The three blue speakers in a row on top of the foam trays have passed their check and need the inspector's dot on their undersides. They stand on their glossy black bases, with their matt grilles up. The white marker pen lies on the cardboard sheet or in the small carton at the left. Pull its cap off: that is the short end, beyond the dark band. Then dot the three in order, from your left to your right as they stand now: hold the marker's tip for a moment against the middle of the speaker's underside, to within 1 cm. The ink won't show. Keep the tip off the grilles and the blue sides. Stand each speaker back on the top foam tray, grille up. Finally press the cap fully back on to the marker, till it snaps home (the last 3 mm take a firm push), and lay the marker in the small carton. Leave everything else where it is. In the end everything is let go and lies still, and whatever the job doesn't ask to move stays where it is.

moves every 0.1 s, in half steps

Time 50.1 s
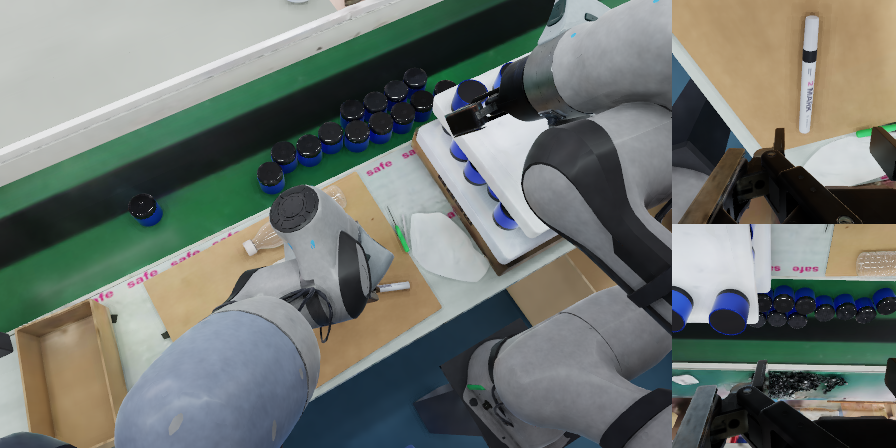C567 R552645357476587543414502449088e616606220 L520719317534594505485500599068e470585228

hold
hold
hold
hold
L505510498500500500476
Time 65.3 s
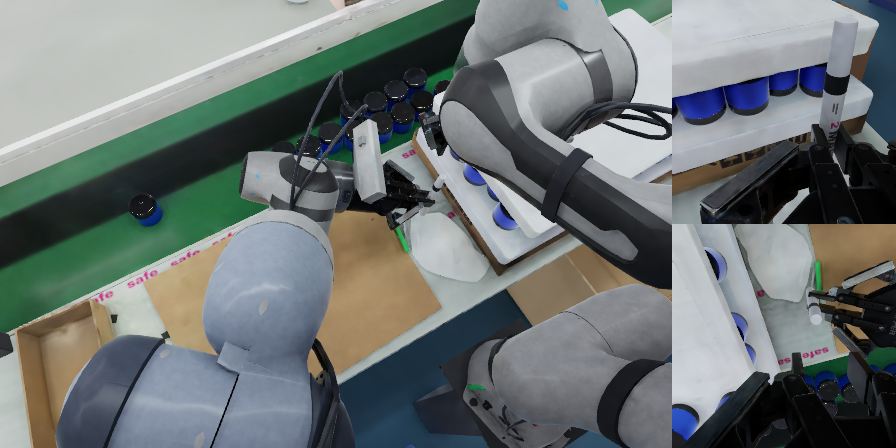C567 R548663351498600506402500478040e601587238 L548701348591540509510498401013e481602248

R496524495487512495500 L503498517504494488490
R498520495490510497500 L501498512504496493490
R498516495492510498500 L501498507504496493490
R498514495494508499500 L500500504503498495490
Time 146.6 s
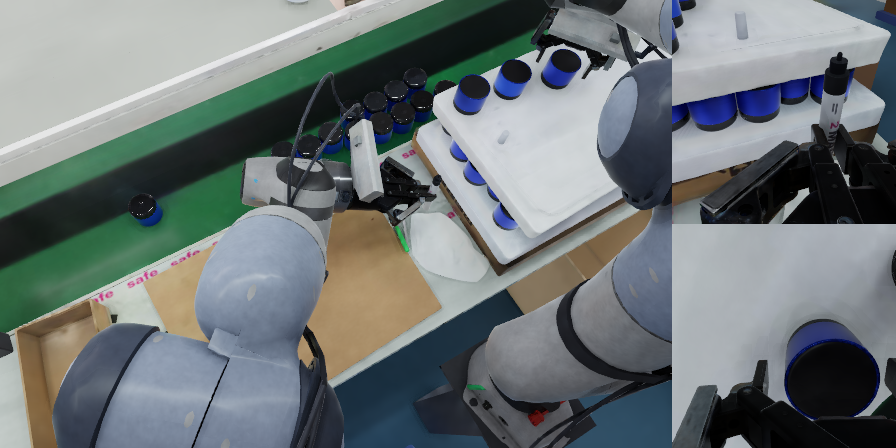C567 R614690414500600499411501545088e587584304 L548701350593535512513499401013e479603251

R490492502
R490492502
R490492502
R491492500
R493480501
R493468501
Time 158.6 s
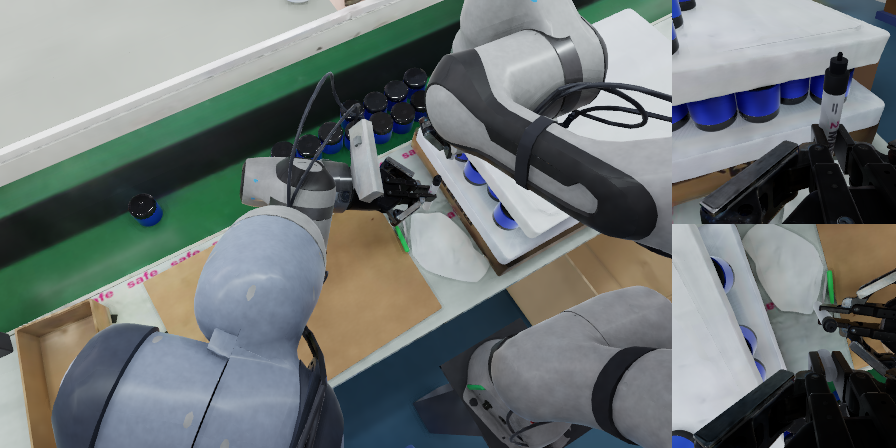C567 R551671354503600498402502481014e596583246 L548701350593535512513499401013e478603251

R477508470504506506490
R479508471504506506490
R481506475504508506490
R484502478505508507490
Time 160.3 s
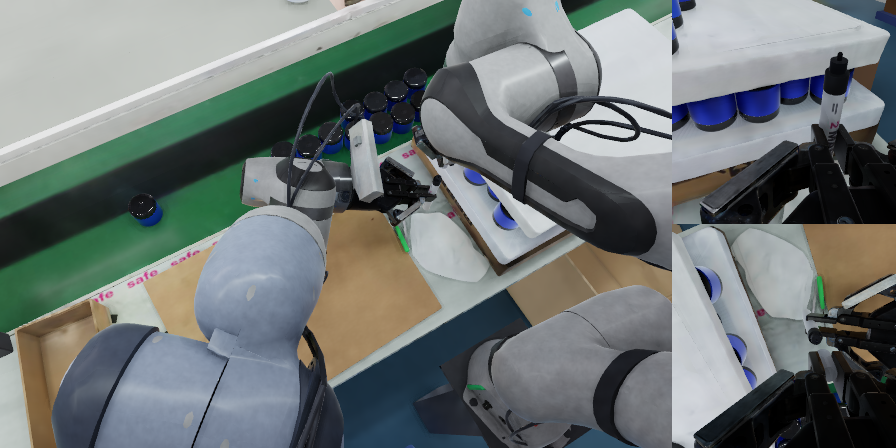C567 R548672350501600498402501483014e597584244 L548701350593535512513499401013e478603251

R498500495
hold
hold
hold
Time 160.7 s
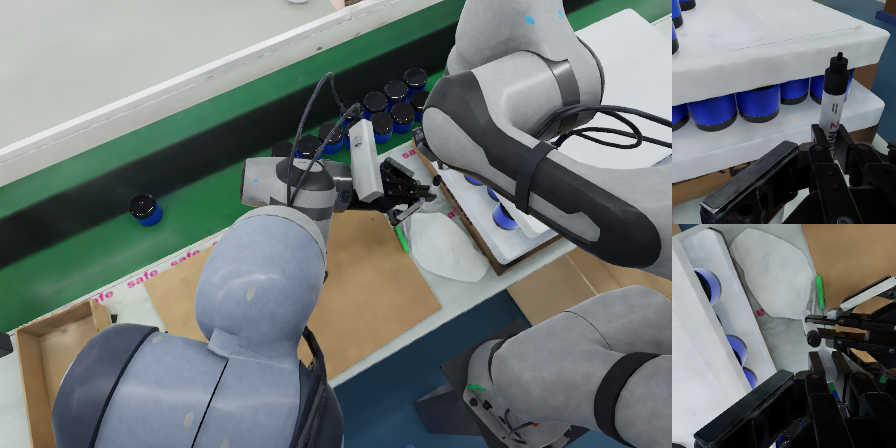C567 R548672350500600500401500483014e598584242 L548701350593535512513499401013e478603251

hold
hold
hold
hold
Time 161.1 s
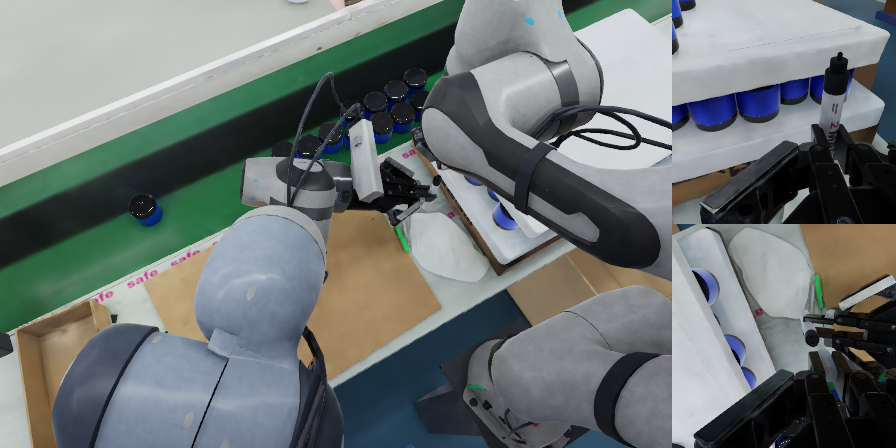C567 R547672350500600500401500484014e597584242 L548701350593535512513499401013e478603251

hold
R503502504
R503506504
R503512504
R503520504
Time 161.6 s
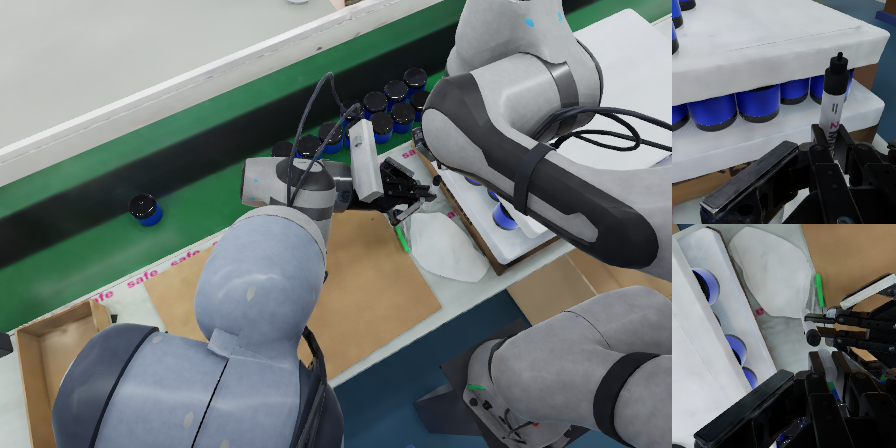C567 R548672350500600500401500485014e597584242 L548701350593535512513499401013e478603251

R503524504
R503522504
R500520504
R500520504
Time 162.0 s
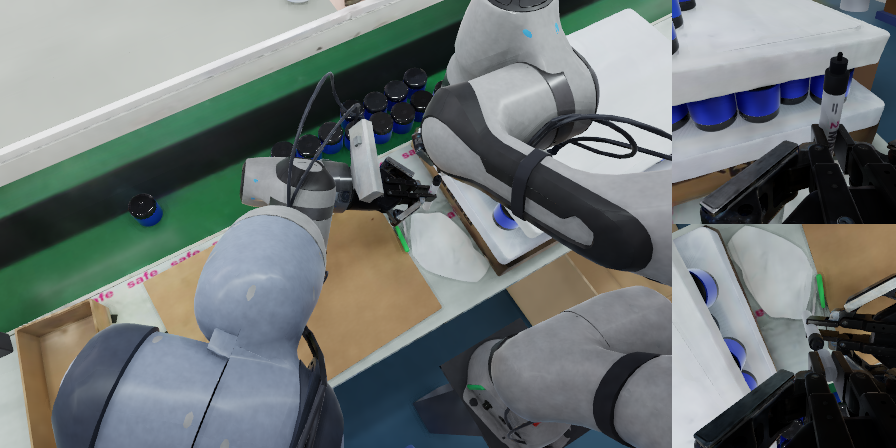C567 R548675350500600501401500485014e597584242 L548701350593535512513499401013e478603251

R500518504
R500518504
R499516506
R499512506
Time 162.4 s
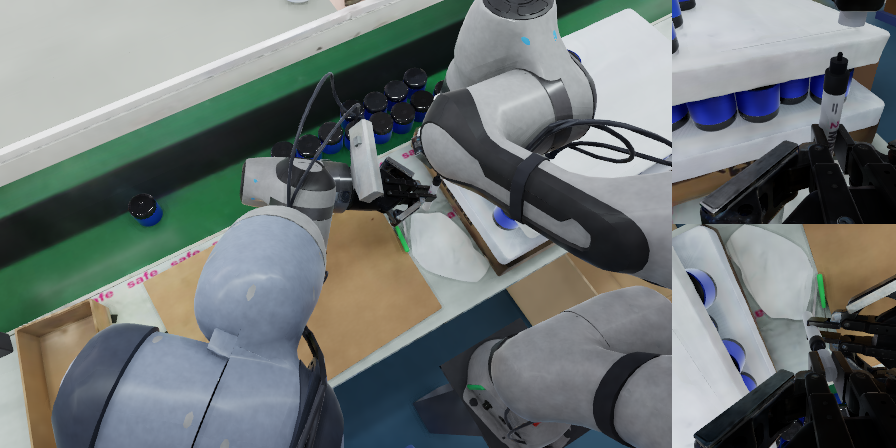C567 R548677350500600501401500485014e597584242 L548701350593535512513499401013e478603251

R499510506
R500508504
R500508504
R500508504
R500508504
R500508504
R500508504
R500508504
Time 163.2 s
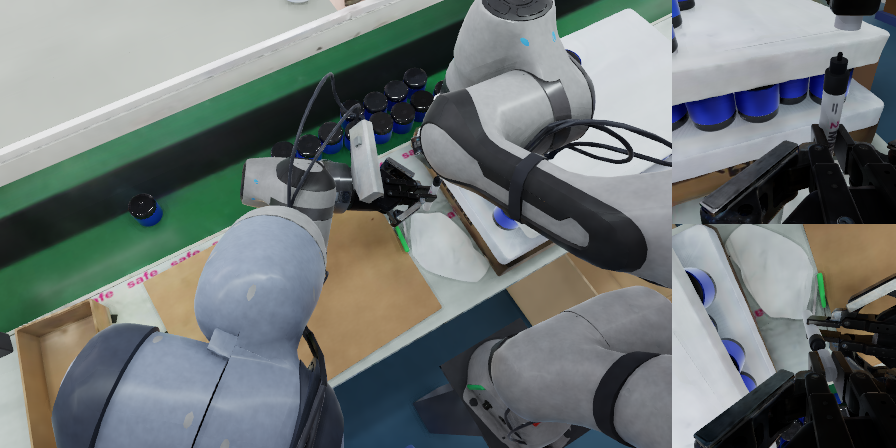C567 R548677350500600501401500485014e597584243 L549701350593535512513499401014e478603250

R498506504
L498498504
L496500503
R499492502 L496500503
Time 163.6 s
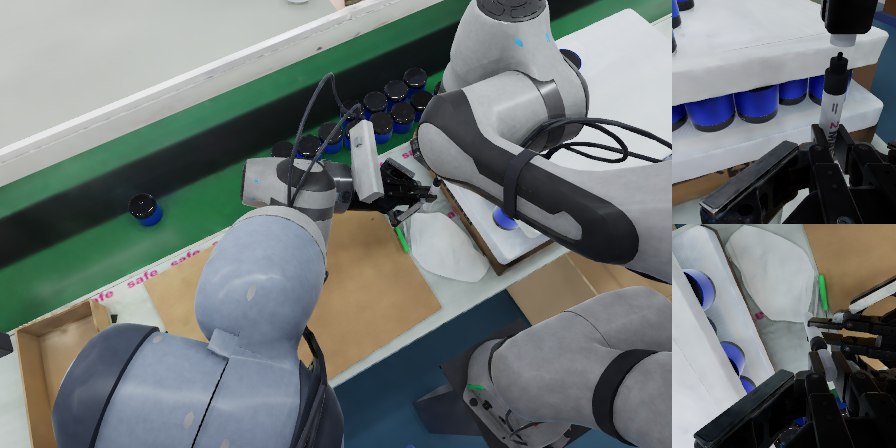C567 R548679350500600500401500485014e596583244 L549701350593535512513499401014e478603251

R499490502 L496500503
R499488502 L498500504
R499490502 L498500504
R499490502
R499490502
R499490502
R499490502
R500490500
R502492501
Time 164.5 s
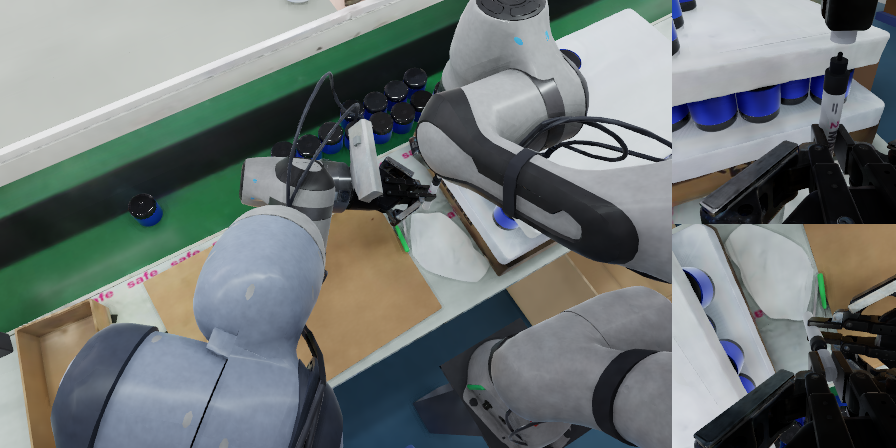C567 R548679351500600500401500485014e596583244 L548701350593534512513499401014e478603251

R503494499
R504496497
R504496497
R504504497 L501494498
R504512497 L501486498
R504520497 L501478498
R504526497 L501472498
R502534496 L499470497
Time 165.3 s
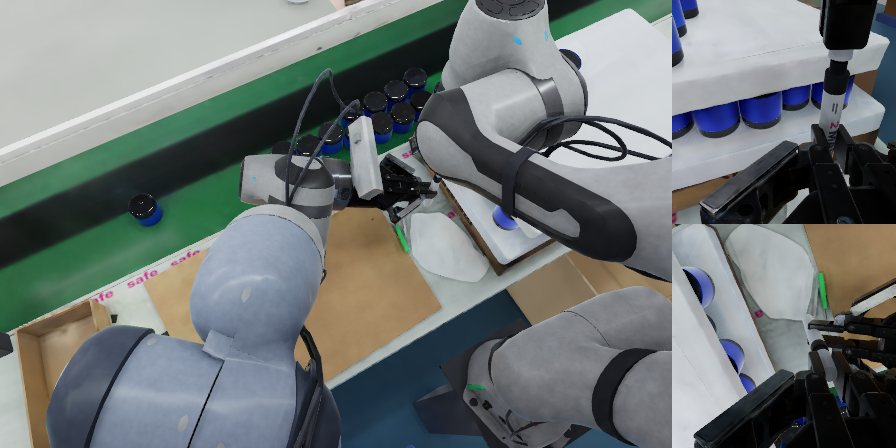C567 R548680351500600500401500485014e596583245 L548698351593534512513500401014e478602250

R502538496 L499470497
R502540496 L497470496
R503544495 L500462496
R503550495 L503452495
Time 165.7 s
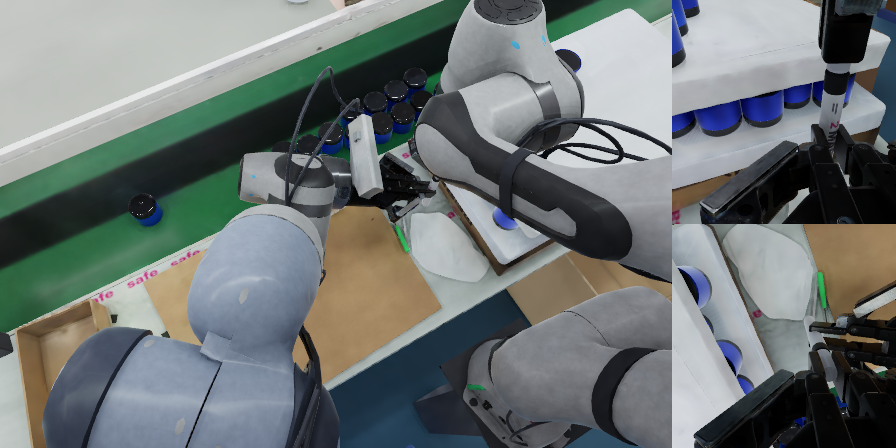C567 R547681351500600500401500485014e595583245 L548699351593535512513501401014e478602250

R505556494 L503442495
R505562494 L505432494
R506568492 L508422493
R500500500500500500490 L500500500500500500490
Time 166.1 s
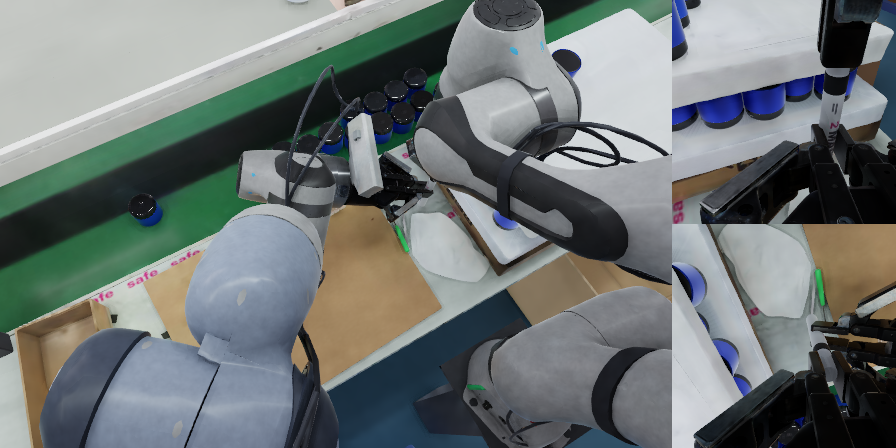C567 R547682352499600501401499485014e595583246 L547699352592538513514500401013e477601249

R500500500 L500500500500500500490
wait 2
R500494500
R500488500
R500488500
R501484498
R501480498
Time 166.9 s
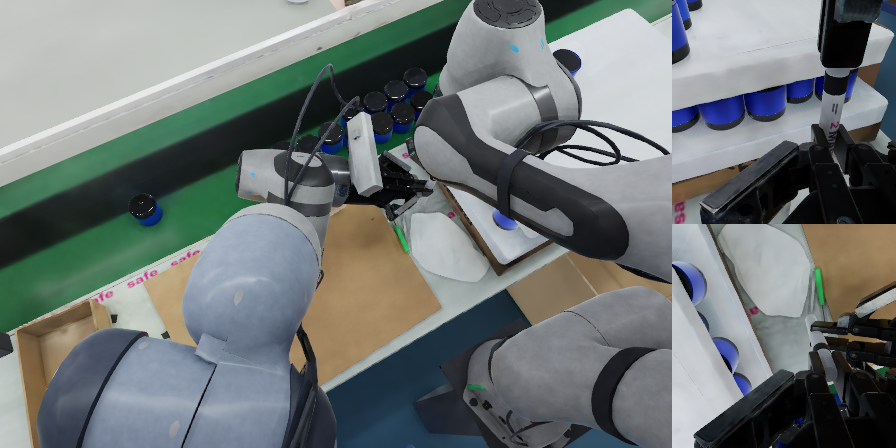C567 R546681352499600501401499485014e595583246 L546699352592538513514500401013e477601249

R501482498 L501504498
R501478498 L501506498
R501474498 L501508498
R500500500 L499510497
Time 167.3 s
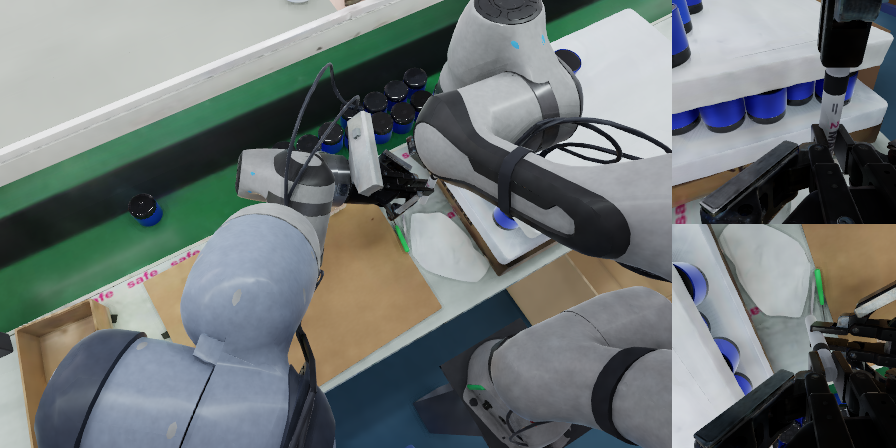C567 R547681352499600501401499486014e595583246 L547698352592537513514501401013e477601249

R500500500 L499510497
L499512497
L499510497
R500500500500500500536 L499510497
R500500500500500500536 L499510497
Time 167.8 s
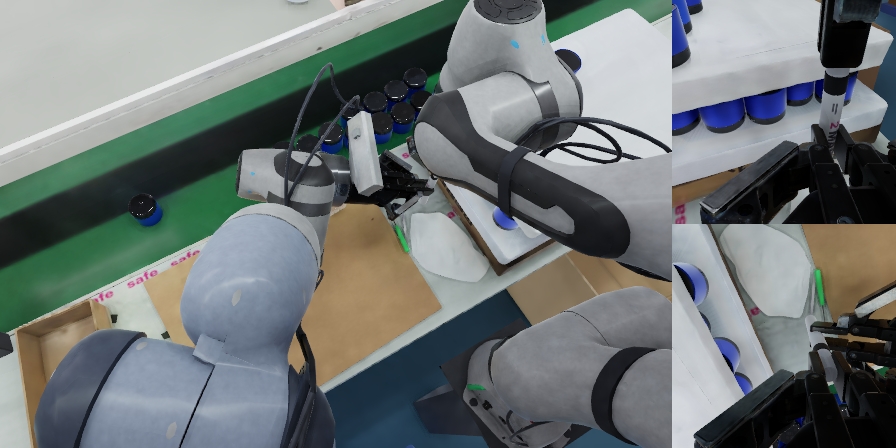C567 R547681352499600501401499486014e595583246 L547698352592537513514501401013e477601249

R500500500500500500536 L499510497
R500500500500500500525 L498510499
R500500500500500500512 L497508501
L498506504
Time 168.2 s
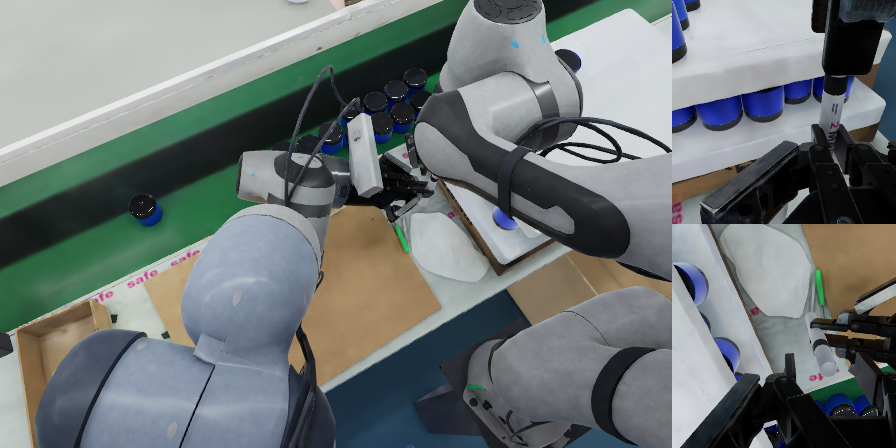C567 R547681352499600501401499486050e595583246 L547699351592538513514500401013e477601249

L498504504
L498504504
L498504504
L498504504
L498504504
L498504504
R500488500 L500502504
R500476500
R498448499
R500422496
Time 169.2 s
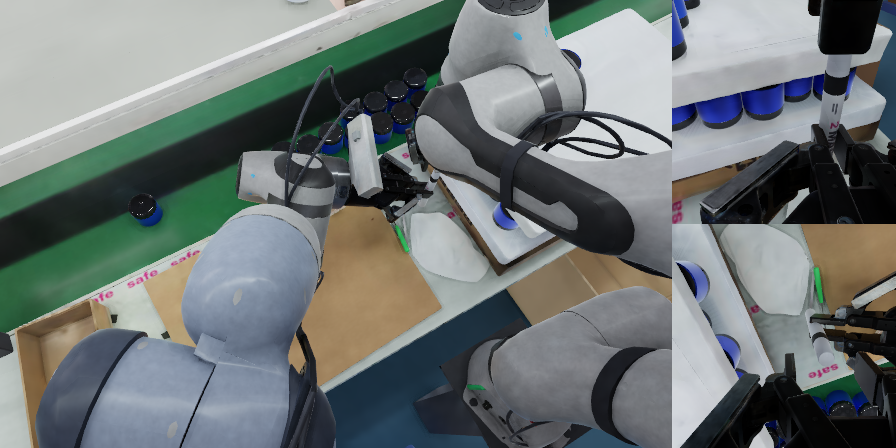C567 R546677353499600501401499486050e595583246 L546699351592538513514500401013e477601249

R500426496
R502416492 L492498498501500503490
R505410489 L481496493499498506490
R506424488 L479494492
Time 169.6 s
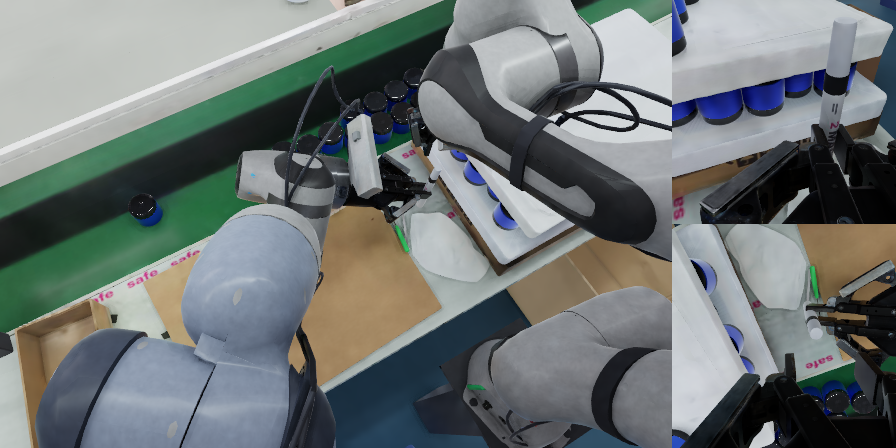C567 R546668354499600500401499486050e595583245 L546700351591539513514501401013e477601249

R506438488 L458484476497496510490
R507452486 L438474459495494513490
R505466485 L438466455495492513490
R505478485 L428458443493490514490
